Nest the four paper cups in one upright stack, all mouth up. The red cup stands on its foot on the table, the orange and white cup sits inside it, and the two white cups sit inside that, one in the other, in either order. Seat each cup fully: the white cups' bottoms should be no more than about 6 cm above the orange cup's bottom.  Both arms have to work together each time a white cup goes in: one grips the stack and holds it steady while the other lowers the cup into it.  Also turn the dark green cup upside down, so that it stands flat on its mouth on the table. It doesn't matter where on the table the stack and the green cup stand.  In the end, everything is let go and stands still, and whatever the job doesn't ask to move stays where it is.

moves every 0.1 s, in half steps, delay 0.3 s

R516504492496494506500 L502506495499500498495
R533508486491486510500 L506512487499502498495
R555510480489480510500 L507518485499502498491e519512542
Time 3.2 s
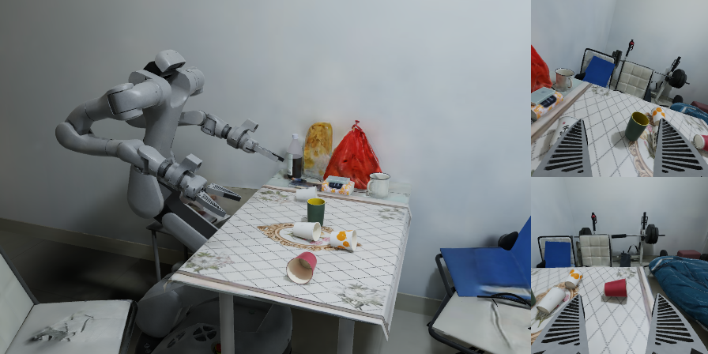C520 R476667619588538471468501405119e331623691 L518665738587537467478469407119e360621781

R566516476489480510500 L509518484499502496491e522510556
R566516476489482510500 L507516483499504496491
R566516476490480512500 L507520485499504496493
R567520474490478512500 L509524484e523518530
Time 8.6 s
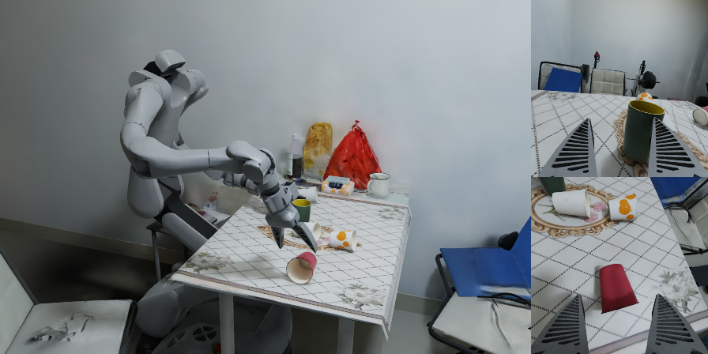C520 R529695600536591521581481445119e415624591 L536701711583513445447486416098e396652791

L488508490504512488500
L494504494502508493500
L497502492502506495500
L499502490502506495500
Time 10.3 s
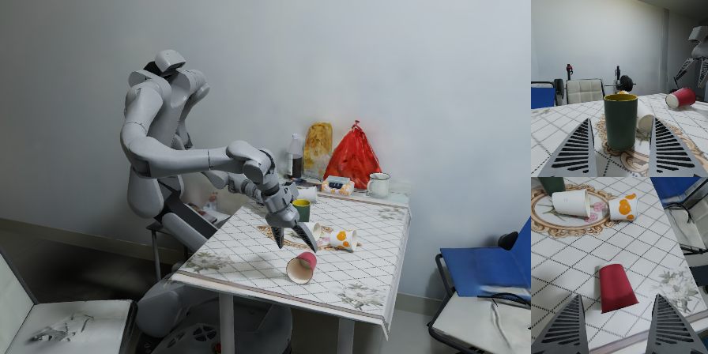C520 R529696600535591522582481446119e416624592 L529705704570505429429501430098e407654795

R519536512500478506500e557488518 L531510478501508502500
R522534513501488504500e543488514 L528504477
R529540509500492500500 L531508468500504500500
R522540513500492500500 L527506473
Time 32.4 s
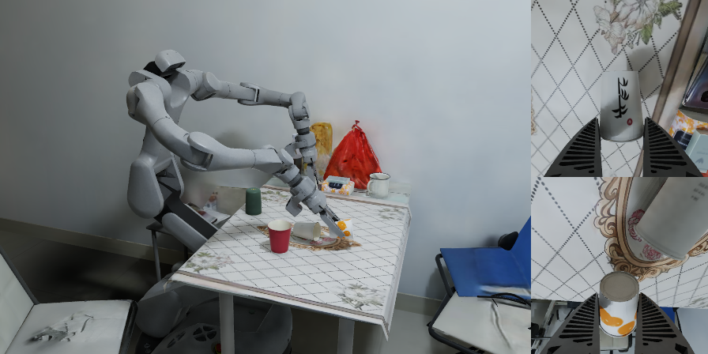C520 R572704652568573494511498599066e445625610 L558703758523597494520502598075e482598816

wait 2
R484488485497492499500
R466478472496486495500
R456474454498480494500
R449478446499478496500
R456480441497482497500
R456488443497482497500
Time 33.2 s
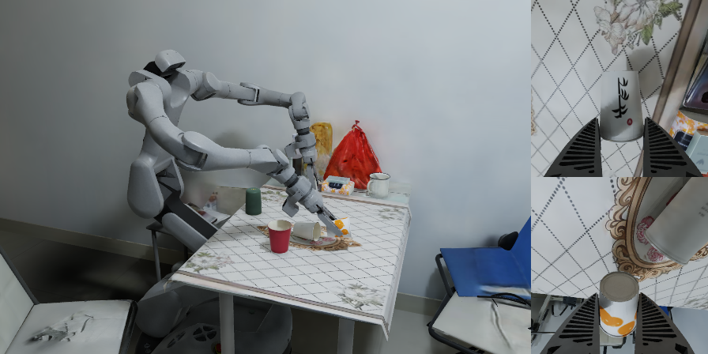C520 R568702649570572499503499600066e440623604 L557703758523597494520502598075e482598816

R452492443497478497500
R453494440497478497500
R453496440497478499500
R449500442497478499500
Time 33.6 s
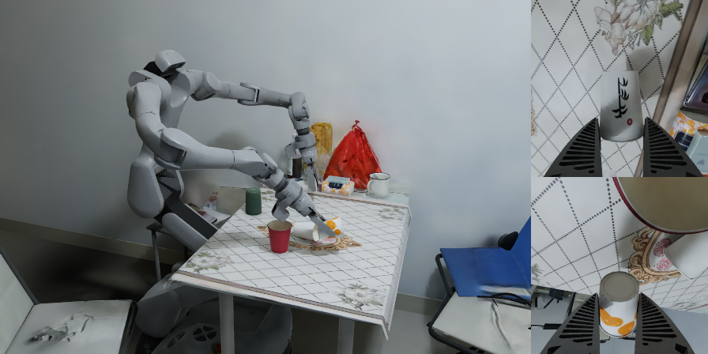C520 R558699640571570509487501599066e427617593 L557703758523597493520502598075e482598816

R455500446496480499500e441488483
R455502450497480499500
R441516453498476501500
R448516455498480501500
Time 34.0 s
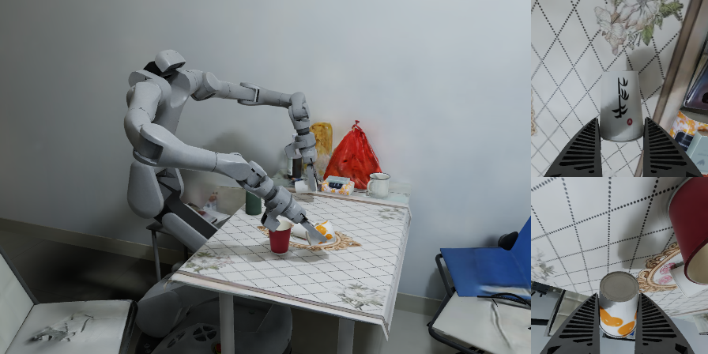C520 R549698629569569520470504595066e414612586 L557703758523597493520502598075e482598816

R451512458498480501500
R444514463498476501500
R451514464498480501500
R450516467499480503500
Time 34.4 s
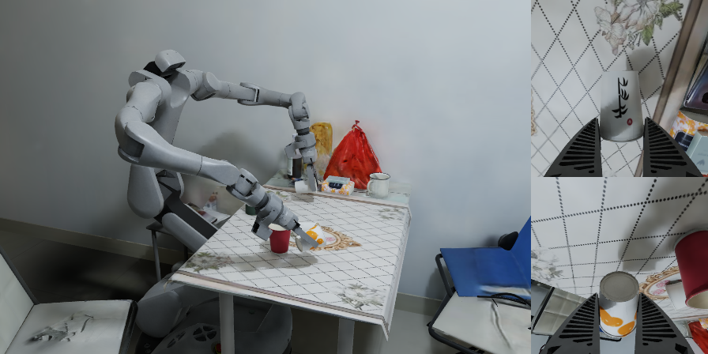C520 R539700621565570530454505589066e405610584 L557703758523597493520502598075e482598816

R441522470499476503500
R448520474499480503500
R448522480499480503500
R448524487499480503500
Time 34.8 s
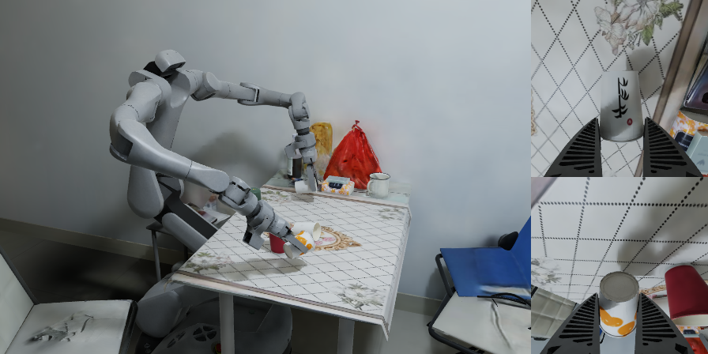C520 R528702615558571539440506579066e400609584 L557703758523597493520502598075e482598816

R450524486499482503500
R470516494501490502500
R478518497501494502500
R479522501501494502500
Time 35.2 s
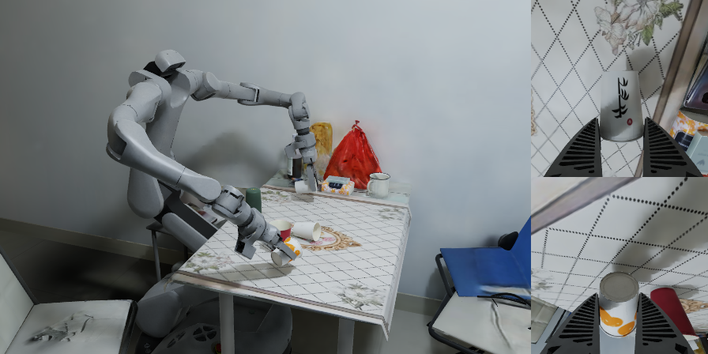C520 R518706611551573546429506570066e398609584 L557703758523597493520502598075e482598816

R480522503500494500500
R482518504500494500500
R487514505
R493514505
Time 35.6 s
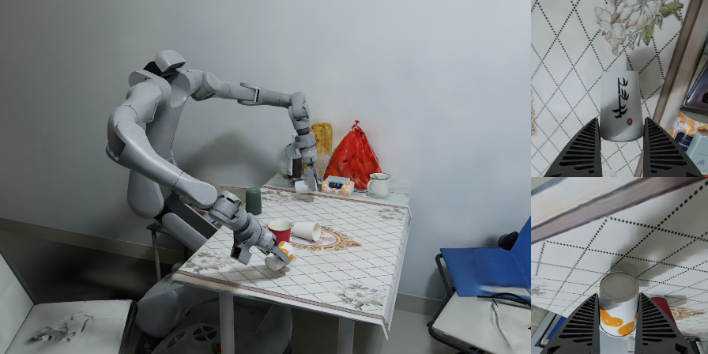C520 R514710609548574548425505566066e397610584 L557703758523597493520502598075e482598816

R496514506
R498516505
R498514507
R498514507
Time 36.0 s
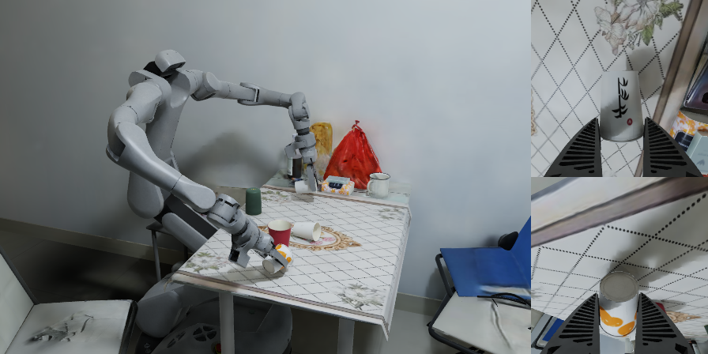C520 R512712609547574549424505565066e397611584 L557703758523597493520502598075e482598816

R499510504
R499508504500498500540
R499506504502498499540
R498504507502498499526
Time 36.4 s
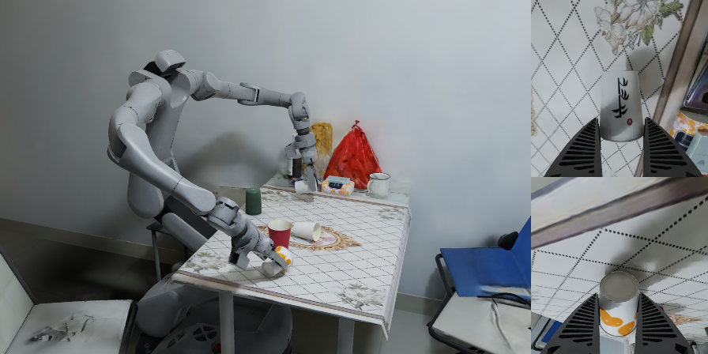C520 R512714609547574549424505565066e398612584 L557703758523597493520502598075e482598816

R498504507502500499507
R498502507
R498502507
R500500506
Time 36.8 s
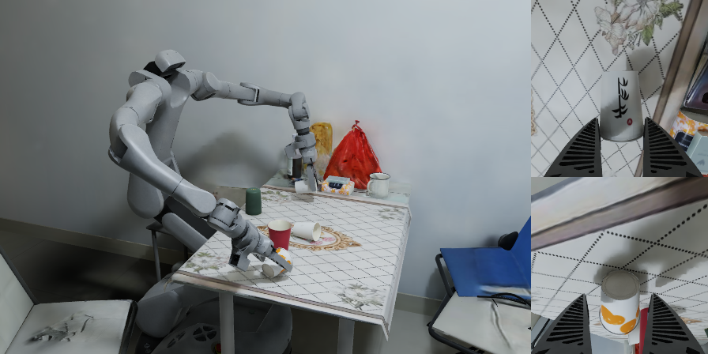C520 R512715608546574549424506564105e398612585 L557703758523597493520502598075e482598816

R500500506
R500502506
R500502506
R499500504
R499500504
R500502506
R500502506
R500500506
R501500508494500506500
R503498509488500513500
R512490509481500517500
R517488513478498521500
R521484518474498522500
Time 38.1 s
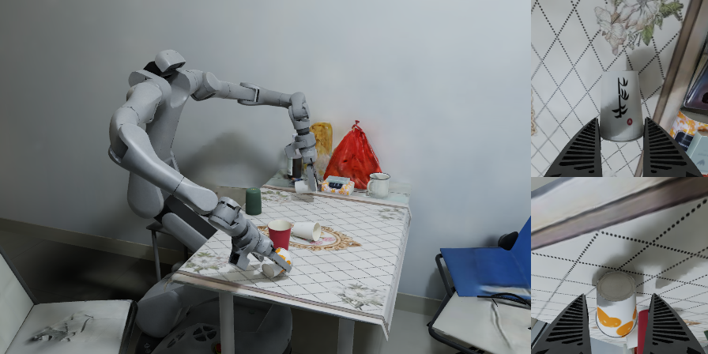C520 R511716610544577547423504564107e399611584 L557703758523597493520502598075e482598816

R522484520474498522500
R523484522474496522500
R521486522475496524500
R520490525474496522500
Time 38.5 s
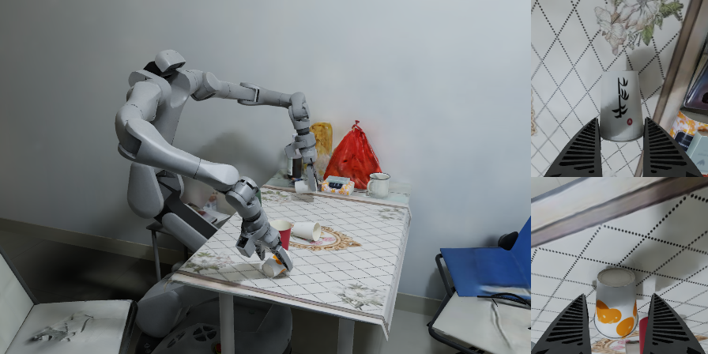C520 R512715611530589533423502563107e408608584 L557703758523597493520502598075e482598816

R521492522475496520500
R518504521483498517500
R517512519487498511500
R511510513494498506495
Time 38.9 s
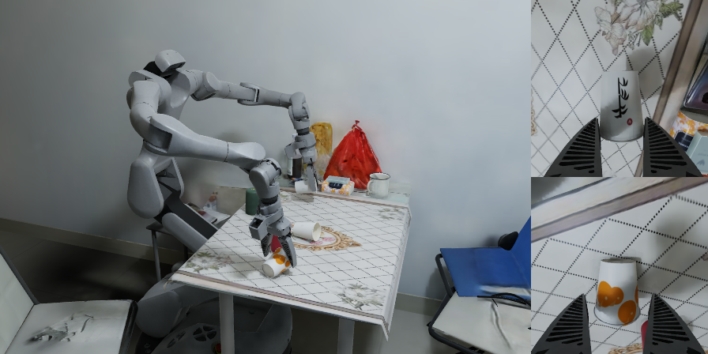C520 R514714614514598516422501562107e426606588 L557703758523597493520502598075e482598816

R505502509499498503495
R503500503500500500494
R501500504499500498494
R501500504499500498494
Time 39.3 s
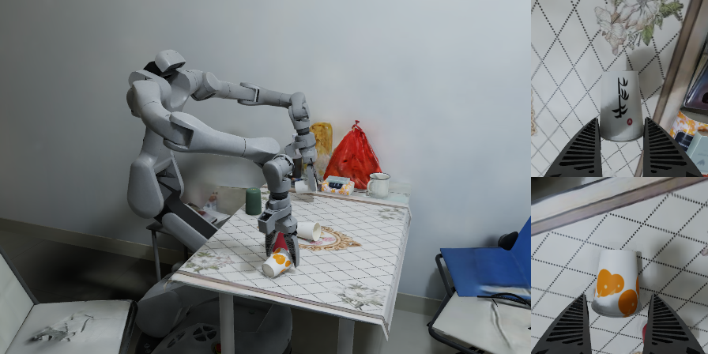C520 R516715616506599509421499561104e437606593 L557703758523597493520502598075e482598816

R501500504500500500494
R502500506502500499494
R500500506502500499494
R500500506502500499494
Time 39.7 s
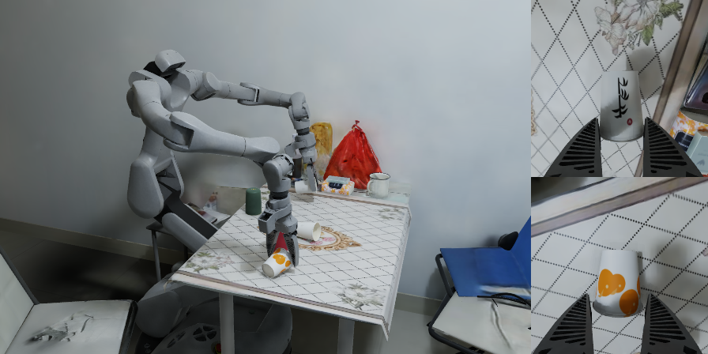C520 R517715616507599508421500561094e437606593 L557703758523597493520502598075e482598816

R503500508502500499494
R503500508502500499494
R503500508502500499494
R503502508502500499495
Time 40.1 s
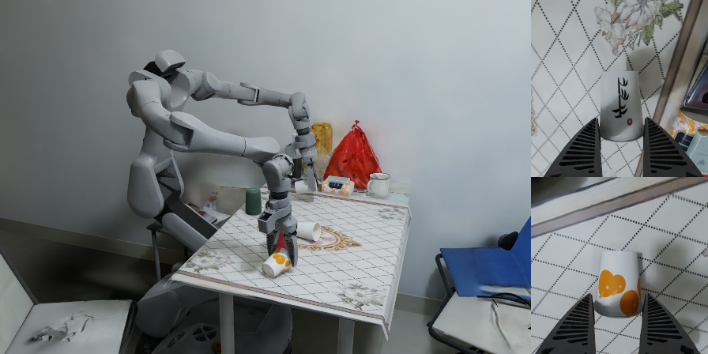C520 R516715615507599508421500561085e437606593 L557703758523597493520502598075e482598816

R501502508502500499494
R498502507501498502507
R498502507
R500478506507500495500
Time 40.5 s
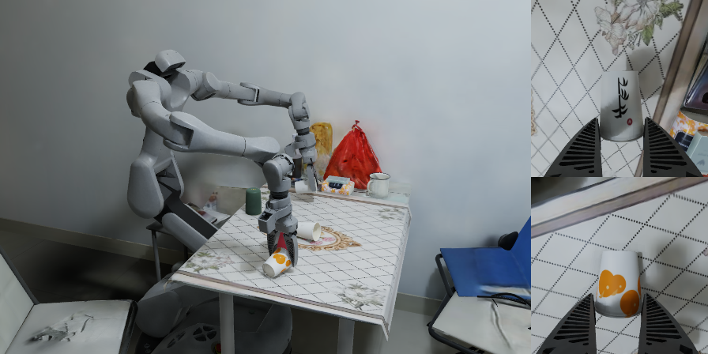C520 R517715615507599508421501562082e437606593 L557703758523597493520502598075e482598816

R502452506512500492500
R505434502513500489500
R505432502515500488500
R503456503510500492500
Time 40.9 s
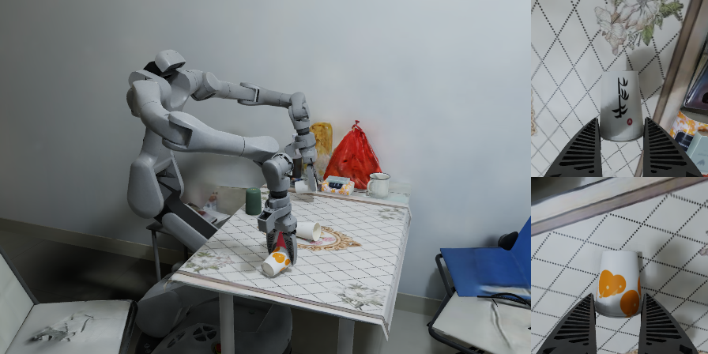C520 R516713616508599510421500561082e435605592 L557703758523597493520502598075e482598816

R501484502
R500496506
R502496506
R502496506
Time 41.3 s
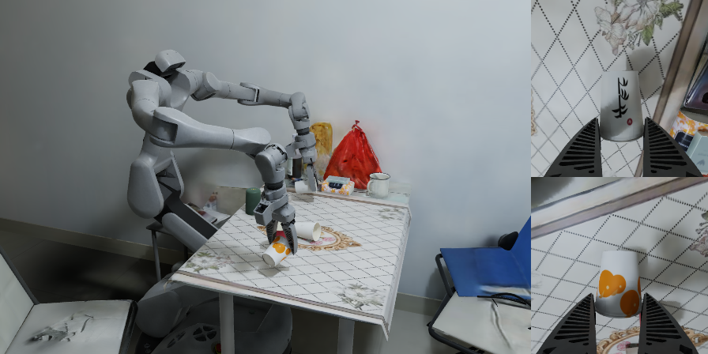C520 R517703616514598517421500562082e428601588 L557703758523597493520502598075e482598816

R500496506
R500498506
R501498508
R503498508
R502498506
R502498506
R500498506
R500498506
R502480512508496493500
R502462518514494486500
R506446521520492480500
R507440525525490476500
R506442528529490475500
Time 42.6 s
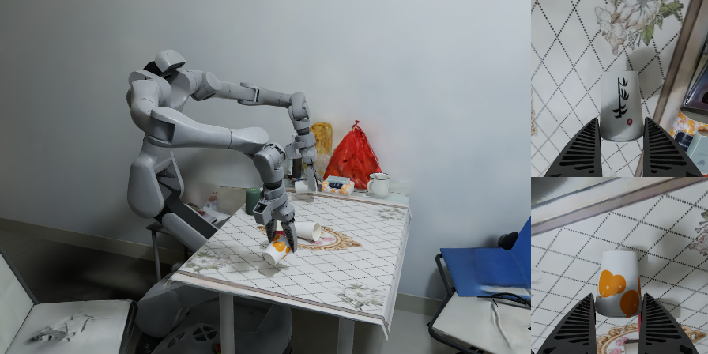C520 R517701617516597520420501560082e425601586 L557703758523597493520502598075e482598816

R502450529529490475500
R501456532530490477500
R499458534532490478500
R499460532532492478500
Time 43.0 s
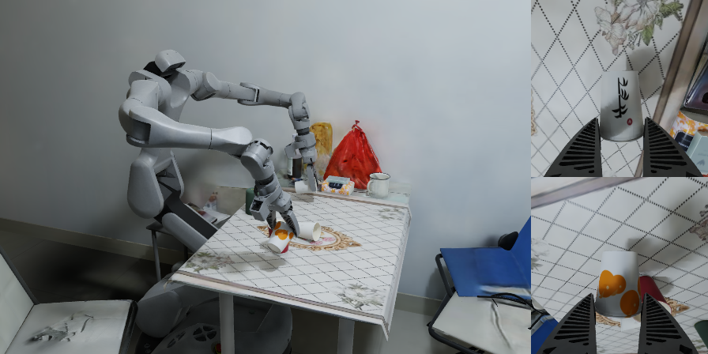C520 R519689622530588537417505555082e412600583 L557703758523597493520502598075e482598816

R499462532532494478500
R497462533532494478500
R497464533533494480500
R495466534535496479500
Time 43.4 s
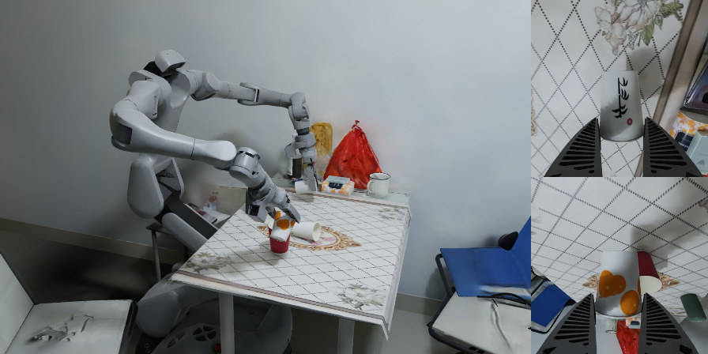C520 R520680628540571557414508551082e403602582 L557703758523597493520502598075e482598816

R491470535536498481500
R486474539534500483500
R486474539534502483500
R486478539537506485500
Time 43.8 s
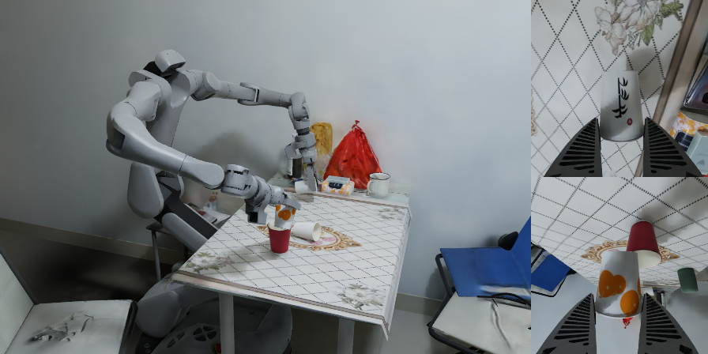C520 R521671635548549573414510550082e398606583 L557703758523597493520502598075e482598816

R486482537537508485500
R484494533532512489500
R484502531528514490500
R485518524523512492500
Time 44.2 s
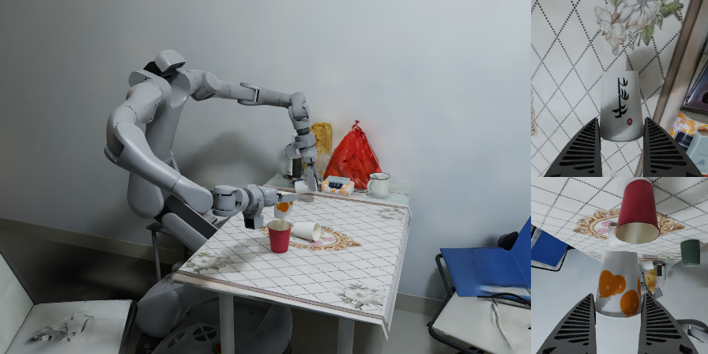C520 R519664642554523581416508554082e396611585 L557703758523597493520502598075e482598816

R488534519518510496500
R493552511508506499500
R496562506
R499568503
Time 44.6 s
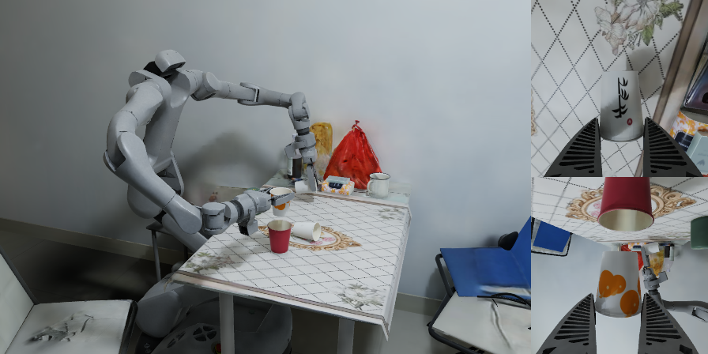C520 R517665646562506578422504562082e393618587 L557703758523597493520502598075e482598816

R498570505
R498558507
R498546507
R499536504
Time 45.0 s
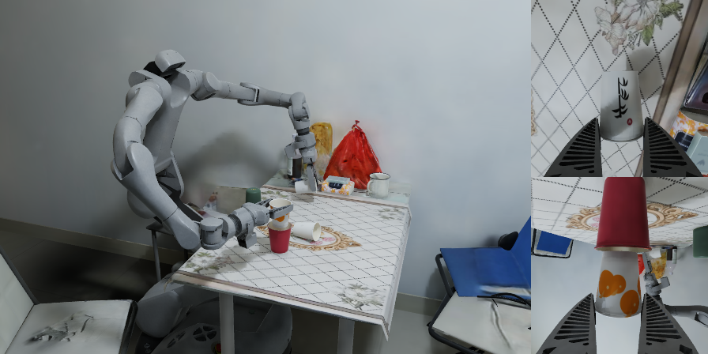C520 R516677647564504577423503563082e397625590 L557703758523597493520502598075e482598816

R499530503
R499526503
R501518502
R501514502
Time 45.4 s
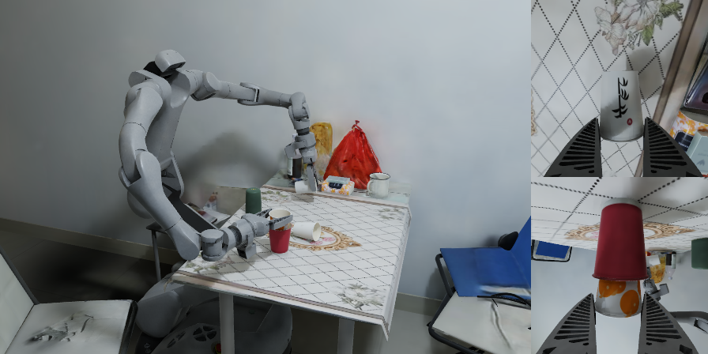C520 R516686647563504577423503563082e400632594 L557703758523597493520502598075e482598816

R501510502
R501510502
R501508502
R501510502
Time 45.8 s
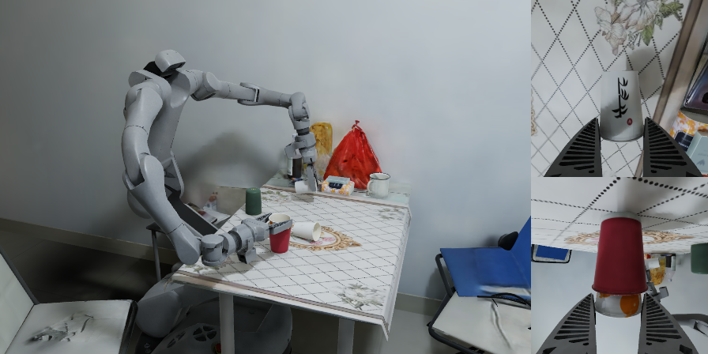C520 R516690647563504577422502563082e401635596 L557703758523597493520502598075e482598816

R500508500
R500504500502500499526
R501500502502500499526
R503500501502502499516
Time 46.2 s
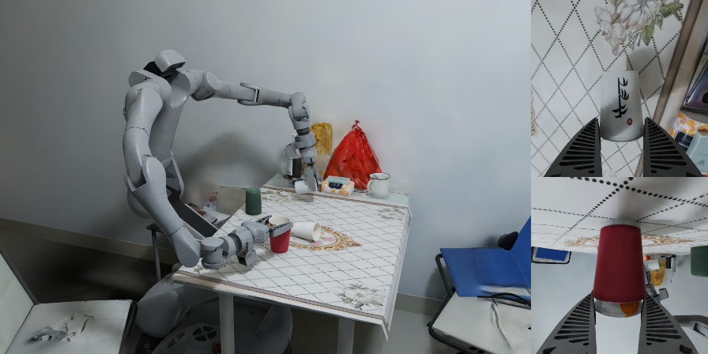C520 R516692647563504577422502563082e402637598 L557703758523597493520502598075e482598816

hold
hold
hold
hold
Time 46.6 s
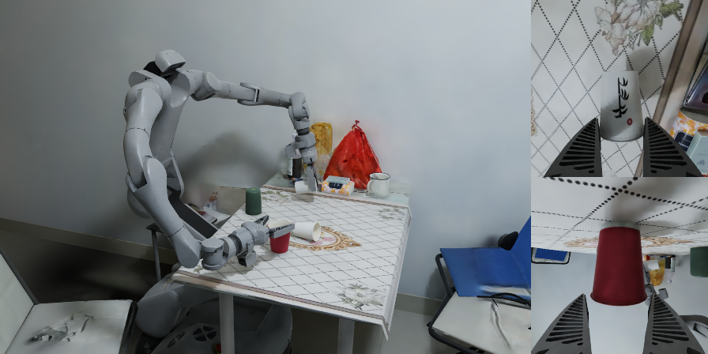C520 R516693648563504578422502563106e402637599 L557703758523597493520502598075e482598816

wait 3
R497508497493500505511
R495518493489500510511
R492532488481498517506
R493538486476500521500
R497520486483500512500
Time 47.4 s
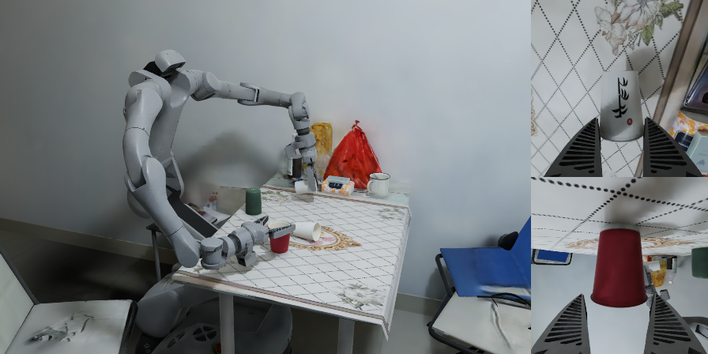C520 R516694647564506577423502564114e402636597 L557703758523597493520502598075e482598816

R500516489488500508500
R496528495487500511500
R496530495486500514500
R498516494492498507500
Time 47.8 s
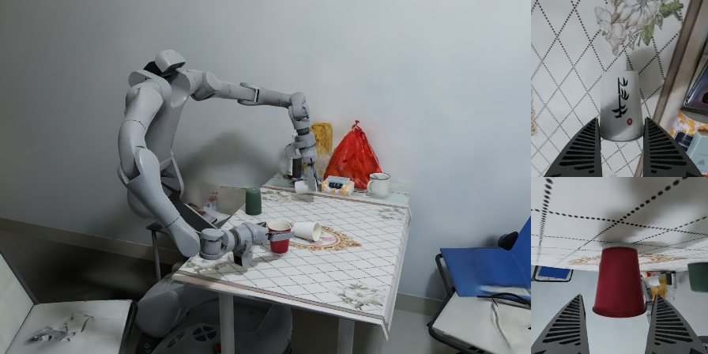C520 R515700646562522575423501564116e399628592 L557703758523597493520502598075e482598816

R503510501495498504500
R503512508
R503512509496498501500
R501514508495498504500
